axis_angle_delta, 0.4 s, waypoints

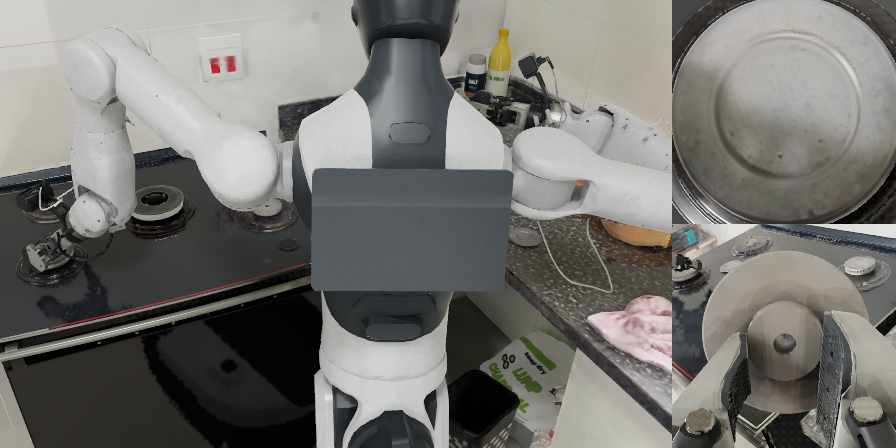R 312 -199 314, 42 91 7, 90 -40 -19, 28. L 272 696 17, 36 67 -65, 87 -50 -4, 119. Camera -937 144 856, 83 -4 -55, -5 -100 0

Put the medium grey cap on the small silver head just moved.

right position: 0.0 0.0 0.0; gripper: 0.0
left position: 0.0 0.0 -1.3; rotation: 0.50 0.24 -0.83 0.2; gripper: 12.0
